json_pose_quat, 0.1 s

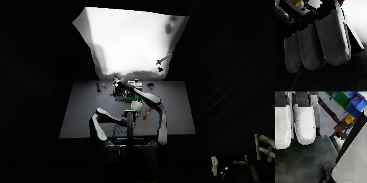R 519 115 170, 81 -14 -57, 54 -17 82, 88, tips 34 133 70, 39 17 79, 26 76 4, 40 74 -8, 53 73 -26. L 411 -64 47, 39 -59 -71, 79 -18 59, 14, tips 37 -93 69, 36 -52 70, 20 -73 12, 33 -72 -2, 47 -71 -16. Camera -172 -18 1301, 51 -3 -86, -1 -100 2
{"right": {"position": [0.519, 0.115, 0.170], "rotation": [0.345, 0.697, 0.546, 0.312], "gripper": 0.088, "thumb": [0.034, 0.133, 0.070], "index": [0.039, 0.017, 0.079], "middle": [0.026, 0.076, 0.004], "ring": [0.040, 0.074, -0.008], "little": [0.053, 0.073, -0.026]}, "left": {"position": [0.411, -0.064, 0.047], "rotation": [0.382, 0.770, 0.511, -0.003], "gripper": 0.014, "thumb": [0.037, -0.093, 0.069], "index": [0.036, -0.052, 0.070], "middle": [0.020, -0.073, 0.012], "ring": [0.033, -0.072, -0.002], "little": [0.047, -0.071, -0.016]}}

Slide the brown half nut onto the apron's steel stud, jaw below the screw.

{"right": {"gripper": 0.094, "thumb": [0.034, 0.132, 0.070], "index": [0.039, 0.018, 0.079]}, "left": {"position": [0.415, -0.075, 0.049], "rotation": [0.390, 0.764, 0.514, -0.005], "gripper": 0.000, "index": [0.036, -0.051, 0.071]}}
